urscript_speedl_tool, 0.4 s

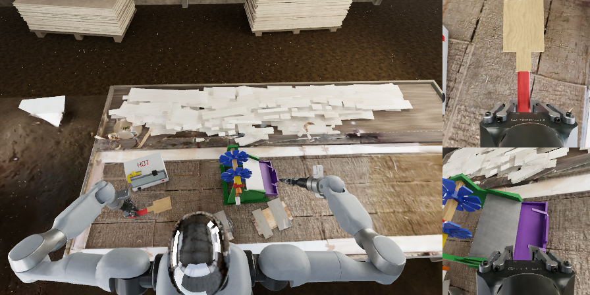R 349 1216 589, -49 74 46, 87 44 23, 29. L -423 1334 440, 30 95 2, 27 -7 -96, 22. Camera 1412, 1 84 55, 100 -2 0

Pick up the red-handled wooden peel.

speedl(in_tool([-0.022, -0.115, -0.003, 0.23, 0.04, -0.23]), a=5) # right
rq_move(173) # right
speedl(in_tool([0.112, 0.036, -0.001, -0.14, 0.29, 0.03]), a=5) # left
rq_move(255) # left
